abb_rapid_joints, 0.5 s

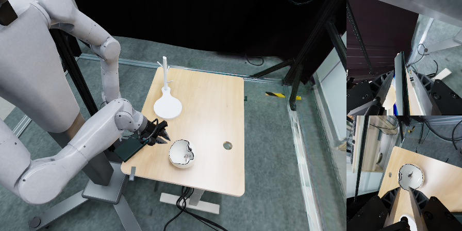R joints -59 -69 17 -96 116 -47 -56, 427 31 188, 63 11 -77, -69 -38 -62, 18. L joints 70 -57 37 -50 30 8 68, 161 92 17, 47 -84 -29, -20 22 -95, 43. Camera 535 -394 953, -11 59 -80, 98 20 0
T_ROB_R: MoveAbsJ [-58.7,-69.2,16.8,-96.1,115.5,-46.6,-56.1], vmax, fine, tool0;
T_ROB_R: g_MoveTo 17.6;
T_ROB_L: MoveAbsJ [69.8,-57.3,37.0,-49.8,29.9,7.6,68.4], vmax, fine, tool0;
T_ROB_L: g_MoveTo 43.3;

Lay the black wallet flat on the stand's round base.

T_ROB_R: g_MoveTo 18.0;
T_ROB_L: MoveAbsJ [71.2,-59.8,37.3,-44.8,30.8,9.1,70.5], vmax, fine, tool0;
